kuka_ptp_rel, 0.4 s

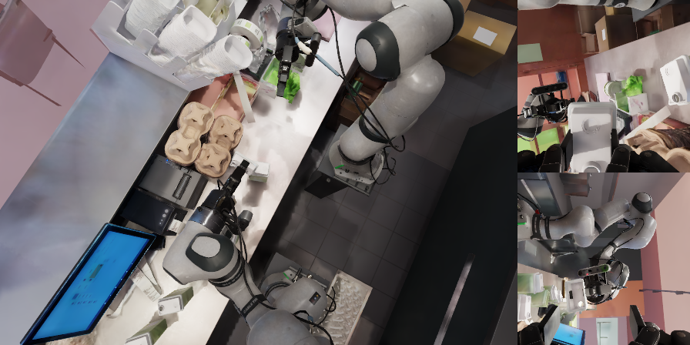R joints -28 6 -6 -131 50 51 120, 315 -267 396, -32 94 10, 2 -10 99, 74. L joints -18 -36 0 -162 -80 117 -142, 306 -7 361, -1 -92 -39, 15 38 -91, 40. Camera 185 125 1210, 8 -16 -98, -88 -47 0

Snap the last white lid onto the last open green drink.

R: PTP_REL {A1 0.43, A2 0.19, A3 -0.29, A4 0.28, A5 -0.12, A6 -0.34, A7 -0.38}
L: PTP_REL {A1 4.23, A2 -0.95, A3 1.77, A4 0.58, A5 10.41, A6 -1.39, A7 -0.72}
L: GRIP(0.1)
